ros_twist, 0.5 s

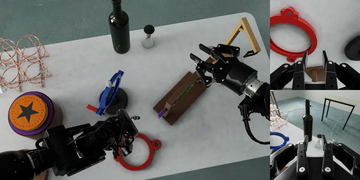R 497 -189 321, 76 55 -34, 60 -79 7, 36. L 334 47 55, 14 -32 -94, 92 39 0, 35. Camera 202 34 1011, 29 -4 -96, -14 -99 0

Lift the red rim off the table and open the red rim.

right_twist: {linear: {x: 0.000, y: 0.000, z: 0.000}, angular: {x: 0.00, y: 0.00, z: 0.00}}
right_gripper: {position: 0.036}
left_twist: {linear: {x: -0.001, y: -0.001, z: -0.026}, angular: {x: 0.00, y: 0.00, z: 0.00}}
left_gripper: {position: 0.036}
